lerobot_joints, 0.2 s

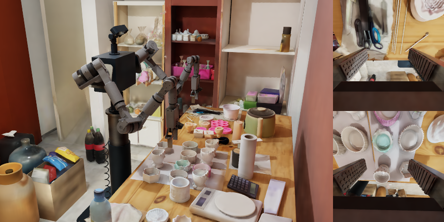R joints -53 77 116 -101 22 142 0, 479 -393 158, 1 1 -100, 5 -100 -1, 81. L joints 43 92 -98 -107 -22 150 -27, 372 441 113, -2 2 -100, -1 -100 -2, 81. Camera 932 -1741 851, -32 88 -34, 94 34 0
{"right_j1.pos": -52.8, "right_j2.pos": 77.2, "right_j3.pos": 115.7, "right_j4.pos": -101.4, "right_j5.pos": 21.6, "right_j6.pos": 142.2, "right_j7.pos": 0.1, "right_grip.pos": 100, "left_j1.pos": 43.4, "left_j2.pos": 91.5, "left_j3.pos": -98.1, "left_j4.pos": -107.3, "left_j5.pos": -21.8, "left_j6.pos": 150.0, "left_j7.pos": -27.5, "left_grip.pos": 100}

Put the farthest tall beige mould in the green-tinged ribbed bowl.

{"right_j1.pos": -49.4, "right_j2.pos": 80.0, "right_j3.pos": 110.0, "right_j4.pos": -95.9, "right_j5.pos": 22.5, "right_j6.pos": 134.7, "right_j7.pos": 1.6, "right_grip.pos": 100, "left_j1.pos": 43.4, "left_j2.pos": 91.5, "left_j3.pos": -98.1, "left_j4.pos": -107.3, "left_j5.pos": -21.8, "left_j6.pos": 150.0, "left_j7.pos": -27.5, "left_grip.pos": 100}
